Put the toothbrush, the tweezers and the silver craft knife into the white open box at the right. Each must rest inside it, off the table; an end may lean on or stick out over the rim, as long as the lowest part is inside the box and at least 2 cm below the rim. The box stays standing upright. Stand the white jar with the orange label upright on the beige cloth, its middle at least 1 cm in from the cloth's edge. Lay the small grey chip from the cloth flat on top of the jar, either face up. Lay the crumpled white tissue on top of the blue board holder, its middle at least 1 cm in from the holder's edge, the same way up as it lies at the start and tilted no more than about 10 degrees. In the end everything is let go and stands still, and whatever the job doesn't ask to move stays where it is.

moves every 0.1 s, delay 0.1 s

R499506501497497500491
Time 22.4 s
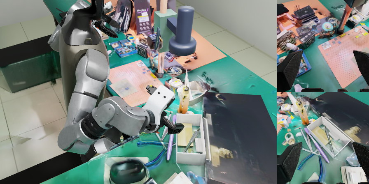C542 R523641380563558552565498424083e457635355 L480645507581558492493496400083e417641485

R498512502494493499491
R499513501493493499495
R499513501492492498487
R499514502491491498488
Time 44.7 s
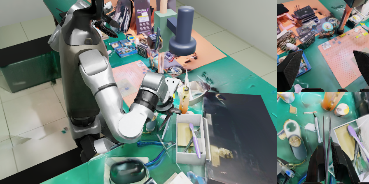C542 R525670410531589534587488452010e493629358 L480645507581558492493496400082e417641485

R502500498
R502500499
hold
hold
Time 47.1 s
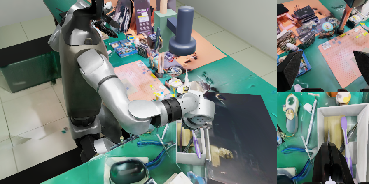C542 R533671397490588547598518489000e498618358 L480645507581558492493496400082e417641485

R503511498
R500500500500500500500
R500500500
hold
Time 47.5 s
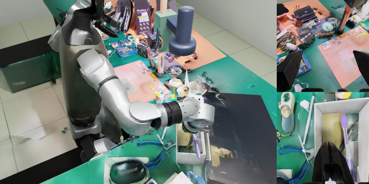C542 R533673396490588546598518488000e498620358 L480645507581558492493496400082e417641485

hold
hold
hold
R500498498500500500524
R500498495500500500524
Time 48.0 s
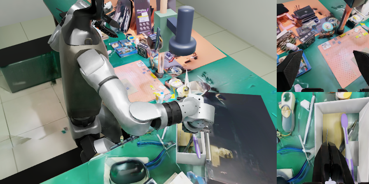C542 R533673396489588547598518488004e498620358 L480645507581558492493496400082e417641485

R501497493500500499516
R501497493
R501497494
R501497495
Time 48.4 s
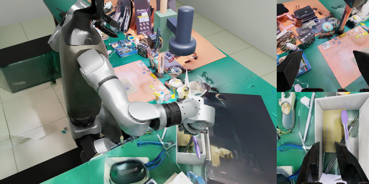C542 R533673394489588546598518489024e498619358 L480645507581558492493496400082e417641485

R501497495
R500498496
R500497496
R500497495
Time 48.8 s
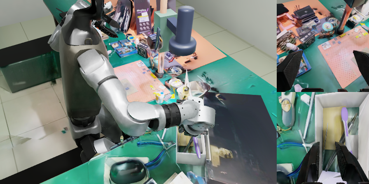C542 R533673392489588546598517489024e497619357 L480645507581558492493496400082e417641485

R501497495
R501497495
R500497495e500492499
R500497494e499491498
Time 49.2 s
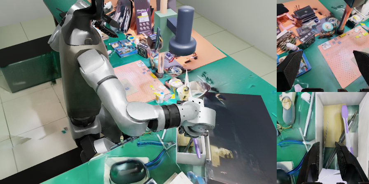C542 R533672391489588546598517489024e497618357 L480645507581558492493496400082e417641485

R499498495
R500499498
hold
hold
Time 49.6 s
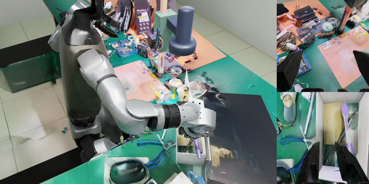C542 R532672390489588546598517489024e496616356 L480645507581558492493496400082e417641485

hold
hold
R500504504499501501492
R500509507497500503492
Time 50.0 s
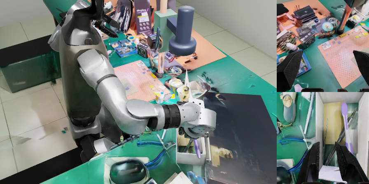C542 R532672390489588546598518489022e497617357 L480645507581558492493496400082e417641485

R500513509496500504493
R499514506495500504500
R499515504494500504491
R499515506494500503492
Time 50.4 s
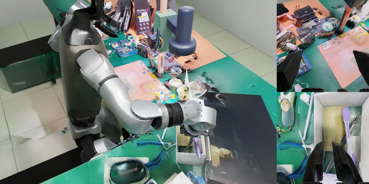C542 R533675394486588544597521489011e499619359 L480645507581558492493496400082e417641485

R499515506494500504500
R499514505494500503500
R499514504495499503500
R498514503496499503500
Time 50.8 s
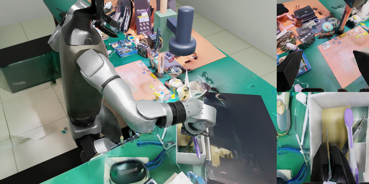C542 R532680397482590540596525488003e502622362 L480645507581558492493496400082e417641485

R498513502497500502500
R498512500
R500509499
R500508498
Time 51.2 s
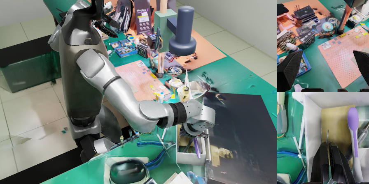C542 R532684398480590538595527487003e503625364 L480645507581558492493496400082e417641485

R503505499499499497500
R506504499499499495500
R508503499498499493500
R511503497498500492500
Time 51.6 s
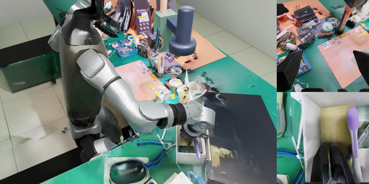C542 R532684398481590539596526488003e503625364 L480645507581558492493496400082e417641485

R509503497498500493500
R505498496498500496500
R499493495
R497493496499501500509
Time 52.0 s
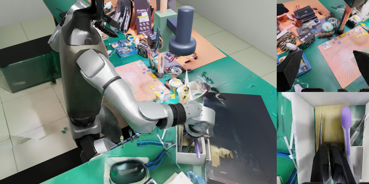C542 R535684396487592537597519487003e503625364 L480645507581558492493496400082e417641485

R497496497500501501509
R497498498
R498498497500502501500
R498499496
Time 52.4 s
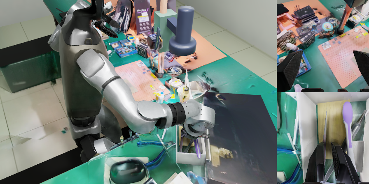C542 R534683395487592537597520486011e502623362 L480645507581558492493496400082e417641485

R498499496500502501500
R498499496
R499498496501502501500
R498498497
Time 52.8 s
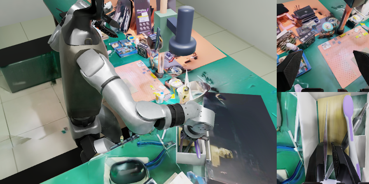C542 R534683393487592537596521483011e501623361 L480645507581558492493496400082e417641485

hold
hold
hold
hold
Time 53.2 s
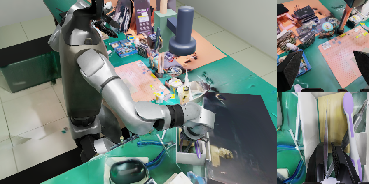C542 R533682392486592537596522482011e501622361 L480645507581558492493496400082e417641485

hold
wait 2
R500504499500501501500
R499507498
R499507498
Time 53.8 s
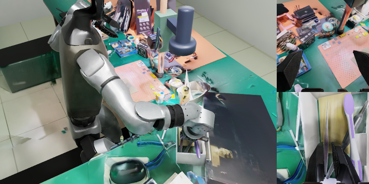C542 R533683393486592538596522482011e501623361 L480645507581558492493496400082e417641485

R498508497500501501500
R499508498
R499507498
R500506499
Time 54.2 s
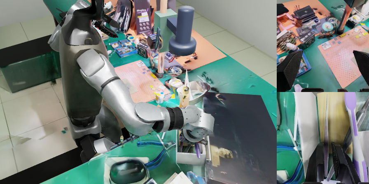C542 R533685392486591539595523481011e500624361 L480645507581558492493496400082e417641485

R499506499
R499505499499500501495
R499504499499500501495
R498504499499500501495
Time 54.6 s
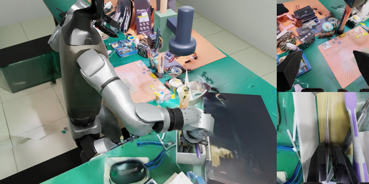C542 R533685392486591539595523481008e500624361 L480645507581558492493496400082e417641485

R498504499499500500495
R498504499499500500495
R499499499498499500505
R499493499498498499500
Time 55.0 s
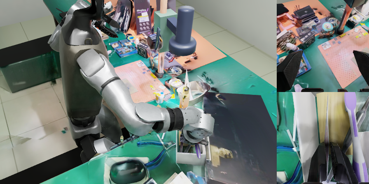C542 R533685392486591539595523481007e500624361 L480645507581558492493496400082e417641485

R500487498498497498500
R502483499499497497500
R502488501500498498500
R502492502
